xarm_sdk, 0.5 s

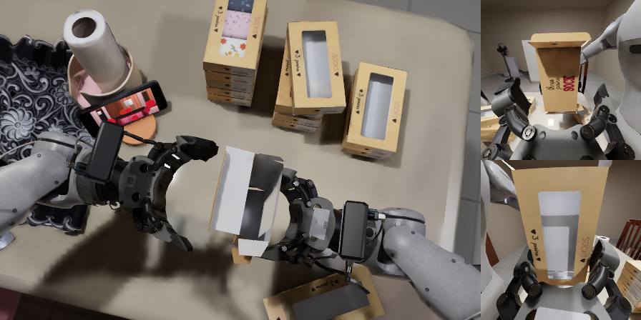R 307 15 310, -4 92 38, 100 4 0, 108. L 304 76 344, 1 -95 30, -100 -1 0, 120. Camera 227 14 884, 24 5 -97, 22 -98 0
right.set_servo_cartesian([306.9, 15.5, 309.6, -0.6, -67.7, -86.9])
right.set_gripper_position(761)
left.set_servo_cartesian([304.3, 76.4, 343.7, 0.9, -72.4, 89.4])
left.set_gripper_position(844)

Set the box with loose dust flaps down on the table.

right.set_servo_cartesian([322.0, -12.2, 291.5, 23.4, -80.9, -104.7])
right.set_gripper_position(726)
left.set_servo_cartesian([304.2, 76.6, 345.1, 0.4, -72.2, 89.9])
left.set_gripper_position(847)
